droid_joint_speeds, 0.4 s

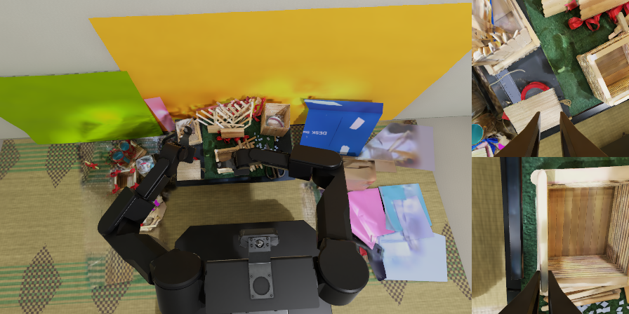R joints -66 13 96 -76 -54 22 64, 437 24 81, 12 11 -99, 99 6 13, 7. L joints 40 -43 -47 96 60 14 -71, 489 226 161, 34 -24 -91, -40 -91 9, 19. Camera 58 57 1240, 35 -2 -94, -6 -100 0

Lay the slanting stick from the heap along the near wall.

[0.01, 0.00, 0.01, 0.03, 0.02, 0.01, -0.03, 1.00, 0.00, 0.00, 0.00, 0.00, 0.00, 0.00, 0.00, 0.81]
